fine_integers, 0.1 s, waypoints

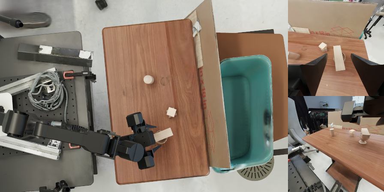R 587 -120 114, 75 14 -64, 19 -98 0, 62. Camera 558 -137 1533, 0 11 -99, 100 -6 -1
58746,-11956,11352,-27676,-2650,-12884,6172

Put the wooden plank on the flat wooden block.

59761,-11777,8421,-27747,-2644,-12854,6114
